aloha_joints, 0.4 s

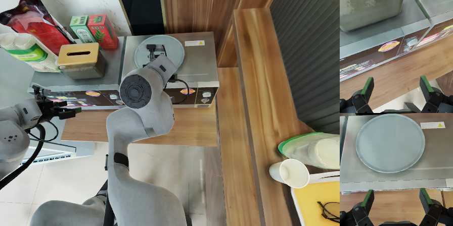R joints 33 15 6 -97 -10 149 15, 614 262 405, 52 33 -79, 54 -84 0, 86. L joints 24 -36 32 -154 -21 144 60, 317 549 329, 62 1 -78, 17 -98 13, 86. Camera 366 -9 956, 24 25 -94, 55 -83 -8
[0.420, -0.637, 0.562, -2.687, -0.370, 2.516, 1.041, 1.00, 0.578, 0.266, 0.111, -1.693, -0.180, 2.609, 0.262, 1.00]

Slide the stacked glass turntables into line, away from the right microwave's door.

[0.419, -0.637, 0.564, -2.686, -0.370, 2.516, 1.040, 1.00, 0.575, 0.272, 0.114, -1.686, -0.180, 2.607, 0.261, 1.00]
